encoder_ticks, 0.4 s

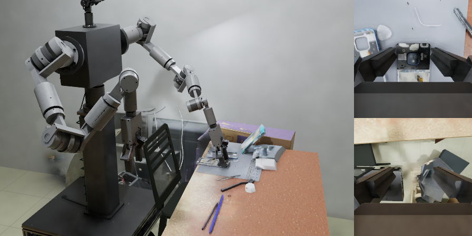R joints 130 -51 -81 -100 53 139 27, 397 -473 263, 1 2 -100, 2 -100 -2, 74. L joints 30 90 -10 -44 -46 60 -73, 610 151 19, 34 1 -94, 4 -100 0, 69. Camera 985 -1612 919, -32 88 -34, 94 34 0
3524,1466,1125,909,2650,3632,2354,74,2385,3073,1937,1552,1522,2731,1222,69

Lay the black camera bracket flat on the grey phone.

3524,1466,1125,909,2650,3632,2354,74,2389,3074,1939,1556,1522,2723,1229,66
